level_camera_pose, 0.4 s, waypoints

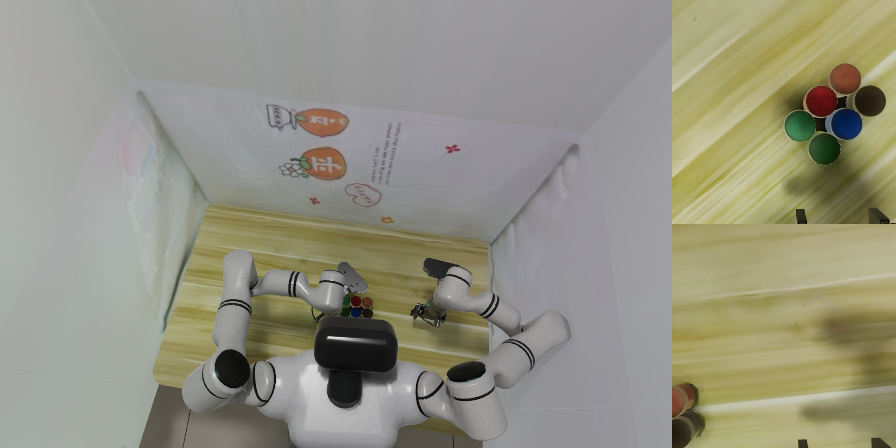R 265 1169 253, 0 100 -1, 97 0 -24, 56. L -10 1182 253, 0 100 0, 67 0 -75, 56. Camera 1280, 0 90 43, 100 0 0
R566792313500600499597500476056 L498796313500600500567500425056

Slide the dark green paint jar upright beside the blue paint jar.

done
